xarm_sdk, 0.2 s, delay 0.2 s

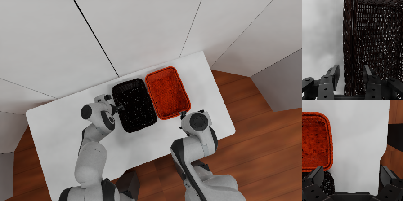R 329 -243 303, -2 2 -100, -100 -1 2, 85. L 548 71 76, 0 -38 -93, 0 -93 38, 36. Camera 360 -69 1510, 12 -4 -99, -32 -95 0
right.set_servo_cartesian([329.4, -242.8, 303.2, 178.7, 0.9, -89.7])
right.set_gripper_position(849)
left.set_servo_cartesian([547.6, 70.5, 76.3, 157.9, -0.1, -0.1])
left.set_gripper_position(362)

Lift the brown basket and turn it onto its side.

left.set_servo_cartesian([547.9, 71.3, 76.6, 157.9, -0.1, 0.0])
left.set_gripper_position(328)
